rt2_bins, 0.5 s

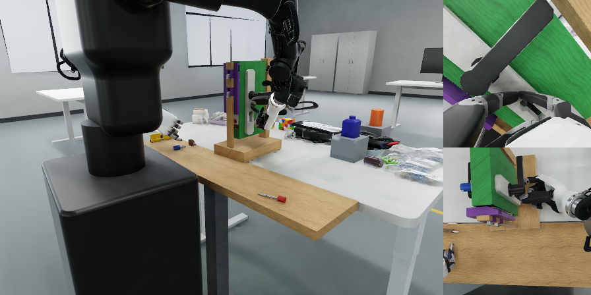R 435 -12 181, -16 99 -1, 70 11 -71, 0, tips -3 127 199, -4 148 204, -13 120 143, -34 125 145, -52 130 146. L 260 220 48, 71 0 -71, -13 -98 -14, 34, tips 11 108 207, 12 162 212, 20 120 144, 41 126 145, 59 131 145. Camera -231 -769 348, 55 78 -30, 81 -58 -1

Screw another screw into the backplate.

0 128 128 128 128 128 128 255 128 128 128 128 128 128 128 128 128 128 128 128 128 128 128 118 125 122 114 140 139 157 128 128 128 128 128 128 128 128 128 128 128 128 128 128 128
